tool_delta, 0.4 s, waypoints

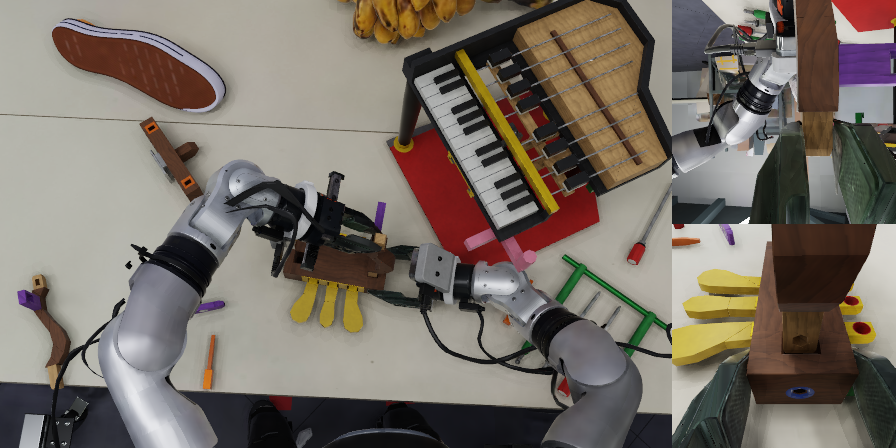R 59 906 223, -93 33 18, 19 -1 98, 50. L 46 749 224, 85 51 -16, 19 -1 98, 14. Camera 933, 0 95 31, 100 0 0

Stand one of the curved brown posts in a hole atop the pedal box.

R498500500500498500456 L503500502500499500486
